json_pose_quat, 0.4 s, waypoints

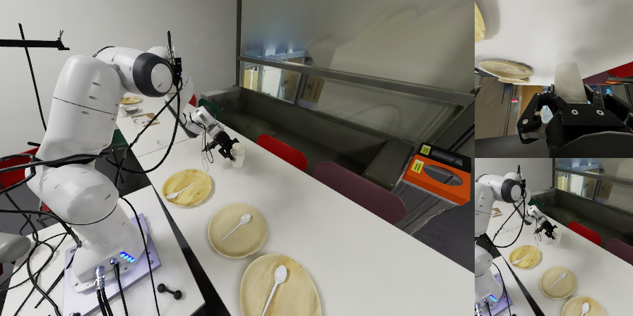R 597 96 129, 24 -79 -56, 96 28 1, 72. Camera 152 -455 681, 49 62 -62, 80 -60 2
{"arm": {"position": [0.597, 0.096, 0.129], "rotation": [0.378, 0.530, 0.706, -0.279], "gripper": 0.072}}

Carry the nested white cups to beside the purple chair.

{"arm": {"position": [0.585, 0.090, 0.134], "rotation": [0.375, 0.527, 0.709, -0.279]}}
